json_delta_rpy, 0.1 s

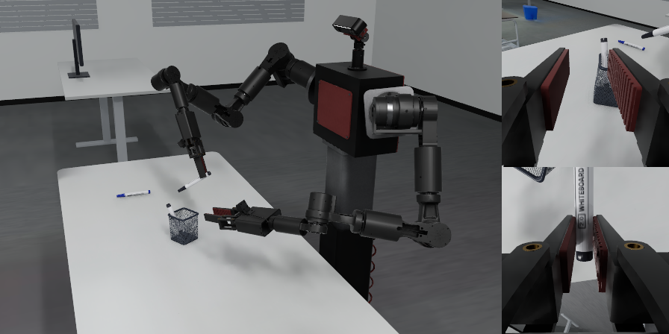R 482 -53 201, -16 43 -89, -53 -80 -28, 13. L 527 220 172, 54 -83 -16, -82 -56 12, 31. Camera 935 1678 875, -32 -88 -34, -94 34 0

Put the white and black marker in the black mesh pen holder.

{"right": {"position": {"x": 9.3, "y": 10.1, "z": 8.5}, "rotation": {"roll": 3.4, "pitch": 4.2, "yaw": -4.3}, "grip": 0.00}}
